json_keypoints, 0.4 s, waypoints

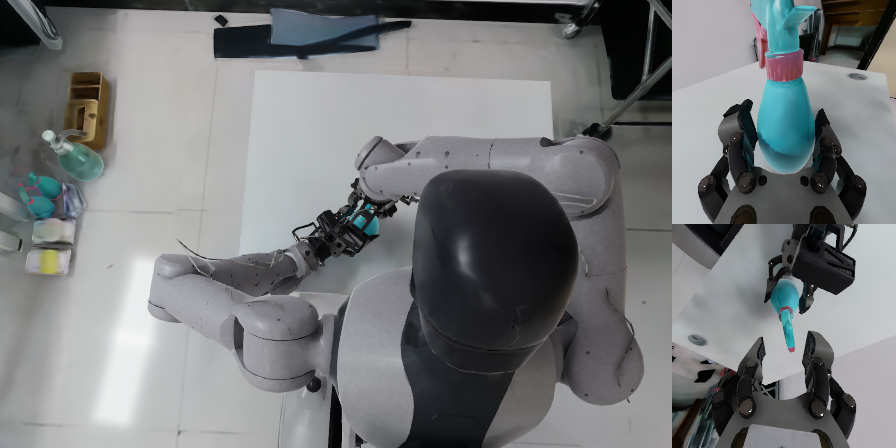R 309 97 218, -1 7 -100, 58 81 5, 55. L 314 97 75, 57 -82 0, -82 -57 -2, 76. Camera -45 154 1414, 25 1 -97, 4 -100 0
{"right": {"points": [309.8, 88.6, 337.3, 287.0, 66.6, 215.7, 330.3, 127.2, 219.5]}, "left": {"points": [245.5, 196.3, 75.0, 274.0, 70.1, 74.4, 353.3, 124.8, 76.2]}}

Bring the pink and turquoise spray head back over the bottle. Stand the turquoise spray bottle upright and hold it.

{"right": {"points": [309.8, 105.3, 338.6, 289.4, 73.1, 218.6, 330.3, 137.4, 218.6]}, "left": {"points": [245.5, 196.1, 75.1, 290.0, 81.1, 74.9, 337.2, 113.6, 76.0]}}
